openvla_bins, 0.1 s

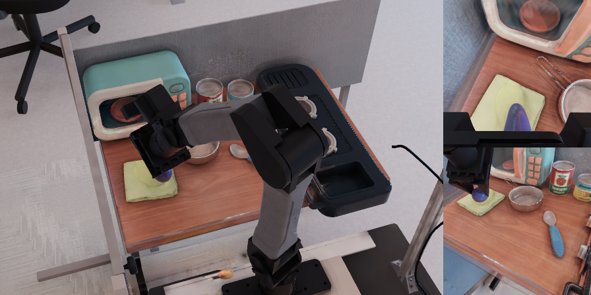R -126 49 1237, -35 19 91, 80 -44 40, 37. Camera 999, 0 -68 -74

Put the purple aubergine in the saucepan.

137 115 134 131 113 116 83
